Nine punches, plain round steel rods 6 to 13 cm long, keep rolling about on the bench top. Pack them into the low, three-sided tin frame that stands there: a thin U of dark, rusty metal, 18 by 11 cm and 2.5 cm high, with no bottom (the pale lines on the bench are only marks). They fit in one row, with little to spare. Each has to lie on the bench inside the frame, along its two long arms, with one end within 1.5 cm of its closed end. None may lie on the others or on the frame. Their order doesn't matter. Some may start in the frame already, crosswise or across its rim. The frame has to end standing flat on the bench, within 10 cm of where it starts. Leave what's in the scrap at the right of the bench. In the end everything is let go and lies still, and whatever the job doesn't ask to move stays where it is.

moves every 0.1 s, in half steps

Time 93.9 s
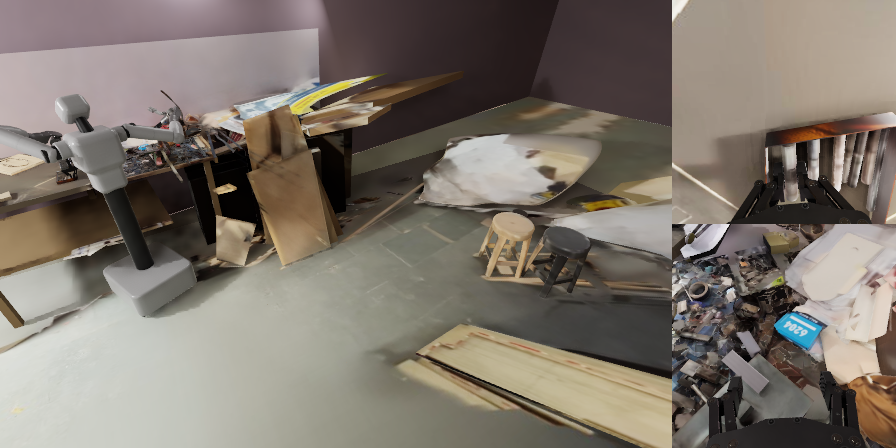C535 R129744910418556510513501599073e213723831 L045778773499600499416499446012e024672706

L500512494
L494508491e492518486
L492502489e493516482
L493500490
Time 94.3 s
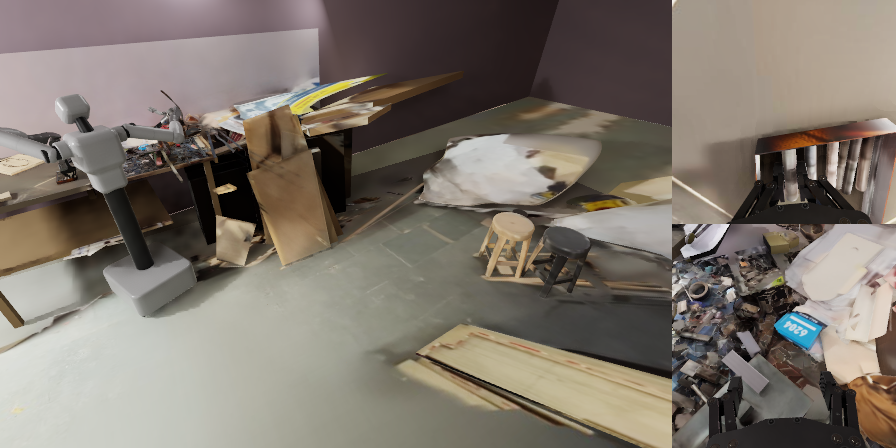C535 R129744910418556510513501599073e213723831 L043779772500600499416499446012e023674704

L492500491
L493502493
L499500496
hold
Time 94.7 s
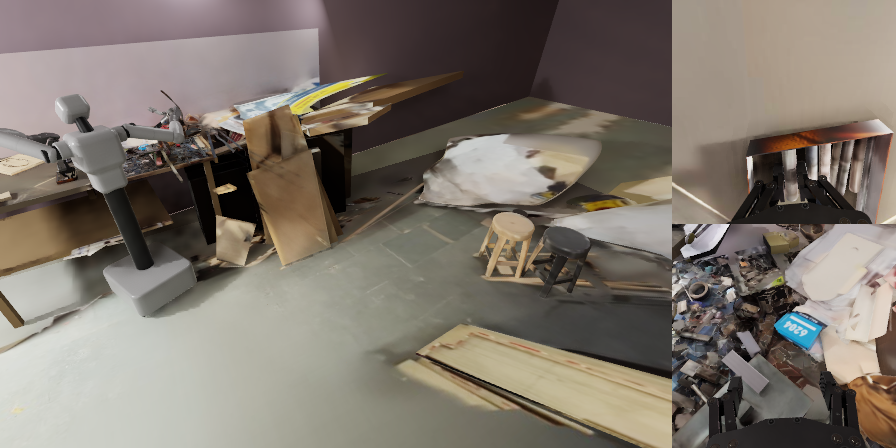C535 R129744910418556510513501599073e213723831 L042779771500600499416499446012e023675702

hold
hold
L501500499500500500514
L501500499500500500507
hold
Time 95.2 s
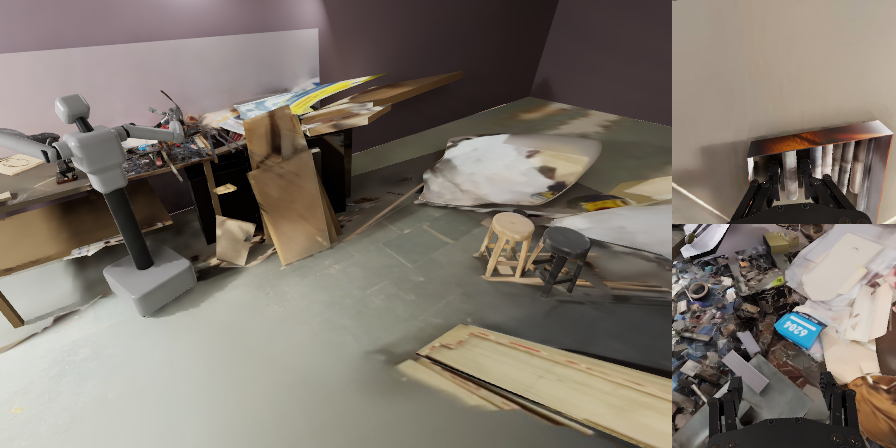C535 R129744910418556510513501599073e213723831 L042779771500600499416499446020e023675702

hold
hold
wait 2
L500474500
L500446500
